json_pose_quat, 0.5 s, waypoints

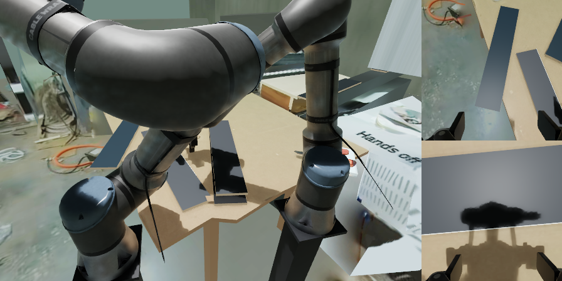R 399 32 55, -2 4 -100, 98 19 -1, 88. L 371 369 403, 46 -1 -89, 3 -100 3, 88. Camera -401 111 584, 83 -18 -53, -22 -98 0
{"right": {"position": [0.399, 0.032, 0.055], "rotation": [0.022, -0.635, -0.772, -0.010], "gripper": 0.088}, "left": {"position": [0.371, 0.369, 0.403], "rotation": [0.011, 0.971, 0.018, 0.238], "gripper": 0.088}}

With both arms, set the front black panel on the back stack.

{"right": {"position": [0.418, 0.048, 0.050], "rotation": [0.029, -0.607, -0.794, -0.023]}, "left": {"position": [0.422, 0.322, 0.262], "rotation": [0.123, 0.970, 0.067, 0.198]}}
